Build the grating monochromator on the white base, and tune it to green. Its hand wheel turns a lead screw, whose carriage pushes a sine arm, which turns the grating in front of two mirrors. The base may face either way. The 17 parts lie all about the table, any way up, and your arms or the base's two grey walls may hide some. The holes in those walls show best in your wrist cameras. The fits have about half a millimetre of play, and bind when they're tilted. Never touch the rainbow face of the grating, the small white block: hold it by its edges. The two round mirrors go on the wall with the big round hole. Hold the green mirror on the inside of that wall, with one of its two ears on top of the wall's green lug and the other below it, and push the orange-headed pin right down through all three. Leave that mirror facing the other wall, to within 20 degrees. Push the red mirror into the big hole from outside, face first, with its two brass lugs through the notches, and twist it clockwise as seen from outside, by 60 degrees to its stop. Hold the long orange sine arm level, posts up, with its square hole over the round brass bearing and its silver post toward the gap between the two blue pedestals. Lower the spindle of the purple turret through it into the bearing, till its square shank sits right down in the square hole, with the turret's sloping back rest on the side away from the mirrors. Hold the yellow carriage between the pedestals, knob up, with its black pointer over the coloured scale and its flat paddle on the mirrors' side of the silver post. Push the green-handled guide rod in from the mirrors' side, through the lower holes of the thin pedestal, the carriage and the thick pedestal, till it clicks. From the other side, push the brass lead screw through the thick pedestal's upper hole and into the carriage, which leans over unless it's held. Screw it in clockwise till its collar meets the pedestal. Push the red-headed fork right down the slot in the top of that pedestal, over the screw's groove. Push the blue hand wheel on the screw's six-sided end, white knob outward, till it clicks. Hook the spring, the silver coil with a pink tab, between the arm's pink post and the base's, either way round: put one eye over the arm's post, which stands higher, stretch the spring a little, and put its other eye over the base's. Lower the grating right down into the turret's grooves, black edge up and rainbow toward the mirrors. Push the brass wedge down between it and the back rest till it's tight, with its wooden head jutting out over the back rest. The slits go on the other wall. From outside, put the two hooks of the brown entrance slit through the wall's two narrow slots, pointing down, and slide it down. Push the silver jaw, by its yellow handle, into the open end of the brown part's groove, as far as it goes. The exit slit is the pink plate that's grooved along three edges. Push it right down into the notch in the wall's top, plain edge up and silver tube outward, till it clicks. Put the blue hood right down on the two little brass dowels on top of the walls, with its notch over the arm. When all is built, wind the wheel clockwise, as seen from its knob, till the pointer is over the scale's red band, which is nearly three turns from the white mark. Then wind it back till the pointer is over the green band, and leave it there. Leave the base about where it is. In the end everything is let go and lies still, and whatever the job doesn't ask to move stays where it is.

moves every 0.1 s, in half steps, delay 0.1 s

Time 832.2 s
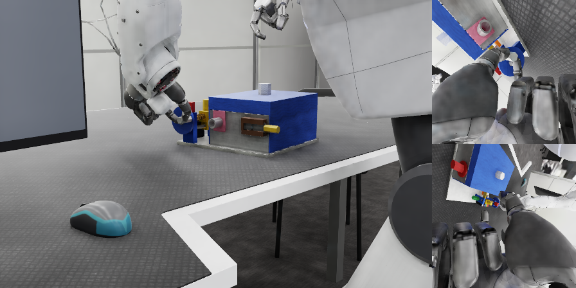C511 R535489600507575434572451452040e626427592 L482540538554576538423526558011e477439458

L500518500
L497518503
L494518506
L493516507
L491514508
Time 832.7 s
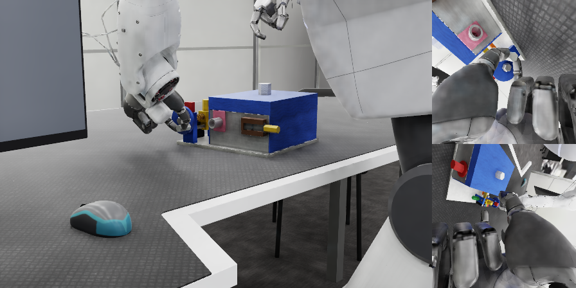C511 R535489600507575434572451452040e626427592 L481545539554576538423526558011e478443459

L490512510
L490510510
L487506510
L486504511
L486500511
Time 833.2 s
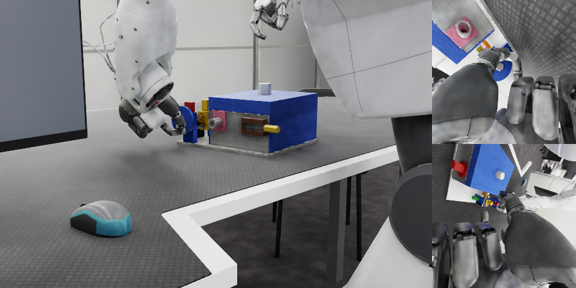C511 R535489600507575434572451452040e626427592 L478547541554576537423526558011e478446462

L486498511
L486494511
L487492513
L489490511
L490488510
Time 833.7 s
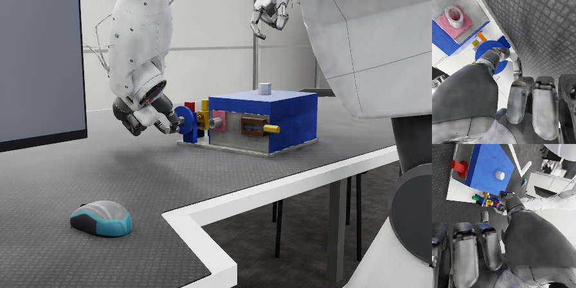C511 R535489600507575434572451452040e626427592 L474547544554576537423526558011e479447463

L490484507
L491482506
L494482506
L497482503
L500482500
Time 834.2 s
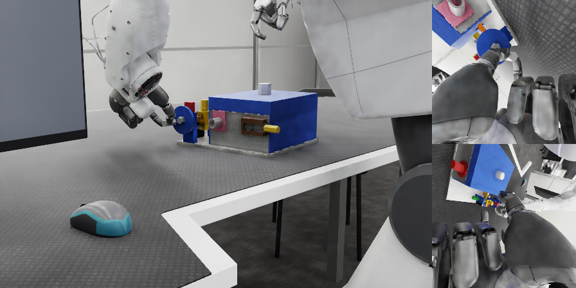C511 R535489600507575434572451452040e626427592 L472542546554576538423526558011e479444463

L501482499
L503482497
L504482496
L507484493
L509486492
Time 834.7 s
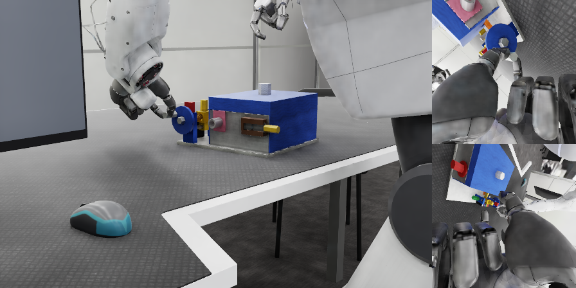C511 R535489600507575434572451452040e626427592 L473538545554575538423526558011e478441461

L506492494
hold
hold
hold
L504496496
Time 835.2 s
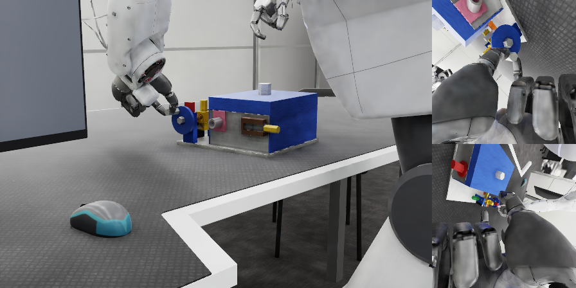C511 R535489600507575434572451452040e626427592 L474536544554575538423526558011e478439460

L509492492
L511494489
L514496489
L514500489
L513502490
